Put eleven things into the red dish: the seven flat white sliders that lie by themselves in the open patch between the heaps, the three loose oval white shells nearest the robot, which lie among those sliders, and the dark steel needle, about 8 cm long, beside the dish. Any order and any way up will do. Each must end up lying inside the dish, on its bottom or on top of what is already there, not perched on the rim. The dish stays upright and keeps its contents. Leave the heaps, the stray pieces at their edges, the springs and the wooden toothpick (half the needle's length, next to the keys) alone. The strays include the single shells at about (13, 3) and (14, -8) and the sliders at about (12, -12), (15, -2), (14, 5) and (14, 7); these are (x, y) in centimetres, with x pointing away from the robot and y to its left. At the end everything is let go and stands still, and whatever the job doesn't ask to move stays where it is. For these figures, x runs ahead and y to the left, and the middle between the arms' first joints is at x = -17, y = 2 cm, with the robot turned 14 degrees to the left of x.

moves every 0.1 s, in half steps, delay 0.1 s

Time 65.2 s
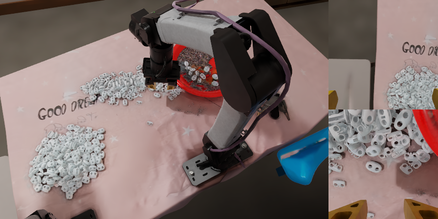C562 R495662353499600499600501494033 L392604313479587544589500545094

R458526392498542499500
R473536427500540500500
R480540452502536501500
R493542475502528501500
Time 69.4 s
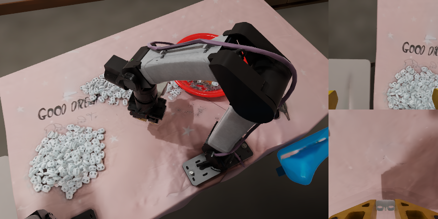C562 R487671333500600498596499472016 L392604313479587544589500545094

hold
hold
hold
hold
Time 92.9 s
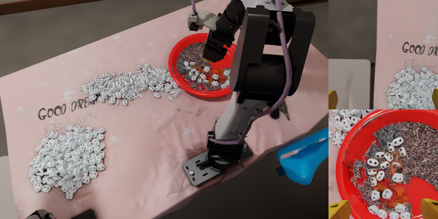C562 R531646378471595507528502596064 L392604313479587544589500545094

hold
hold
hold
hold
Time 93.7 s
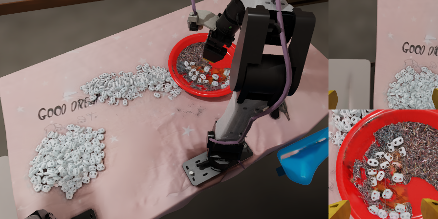C562 R531646378471595507528502596064 L392604313479587544589500545094

hold
hold
hold
hold
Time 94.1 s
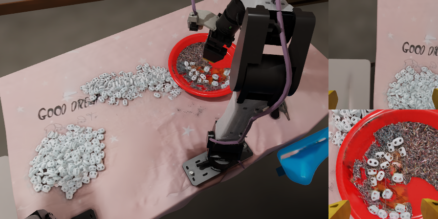C562 R531646378471595507528502596064 L392604313479587544589500545094

done
